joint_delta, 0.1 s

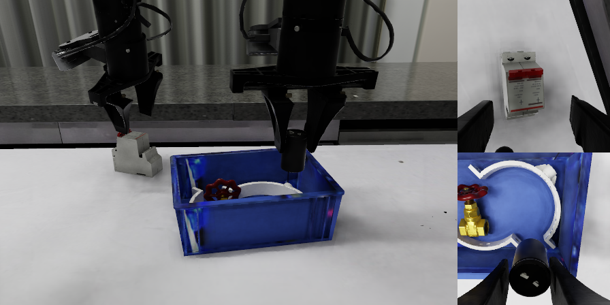R joints 34 111 -91 -2 72 24, 339 -98 120, 9 4 -100, 15 -99 -2, 28. L joints -21 135 -124 10 68 -92, 512 131 103, 30 9 -95, 88 -40 24, 59. Camera -11 -19 252, 92 -1 -38, -1 -100 -1

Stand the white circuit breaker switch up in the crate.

R507501506502506511472 L500500500500500500499
